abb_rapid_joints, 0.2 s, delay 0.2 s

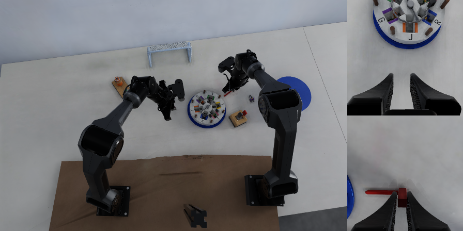R joints 6 130 -92 2 54 -30, 438 -250 26, 0 0 -100, 56 -83 0, 12. L joints -19 114 -80 -26 52 74, 349 33 83, 3 -39 -92, -100 -8 0, 24. Camera -11 44 991, 33 -1 -95, -7 -100 -1
T_ROB_R: MoveAbsJ [5.7,130.3,-92.3,1.6,54.5,-29.7], vmax, fine, tool0;
T_ROB_R: g_MoveTo 11.5;
T_ROB_L: MoveAbsJ [-18.9,113.6,-80.0,-25.5,51.8,73.6], vmax, fine, tool0;
T_ROB_L: g_MoveTo 24.0;

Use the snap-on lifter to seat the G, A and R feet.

T_ROB_R: g_MoveTo 30.3;
T_ROB_L: g_MoveTo 23.7;
